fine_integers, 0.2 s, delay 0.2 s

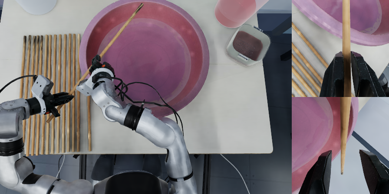R 409 101 233, 78 14 -61, 39 65 65, 36. L 302 208 186, 39 -70 -60, -58 -69 43, 9. Camera 155 4 859, 21 -7 -97, -1 -100 7
40894,10124,23302,8774,21252,6161,3578,30181,20764,18587,22685,-5727,8107,922

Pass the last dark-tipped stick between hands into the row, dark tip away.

36244,5457,26113,8844,21427,6179,3624,29136,29674,15903,24401,-4143,9661,38
